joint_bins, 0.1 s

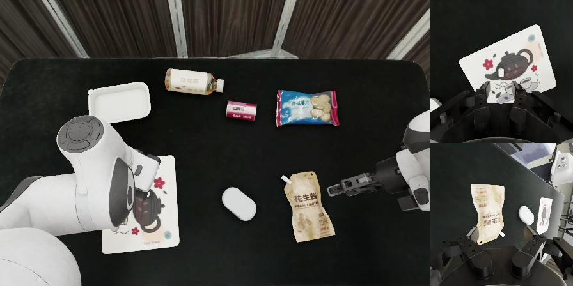R joints -111 11 82 -148 22 120 79, 332 -314 120, -15 63 -76, -17 74 65, 85. L joints 26 -21 -41 -167 -27 148 70, 328 200 114, 0 0 -100, -97 26 0, 43. Camera 157 -9 857, 37 2 -93, 5 -100 0

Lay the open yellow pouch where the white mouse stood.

done
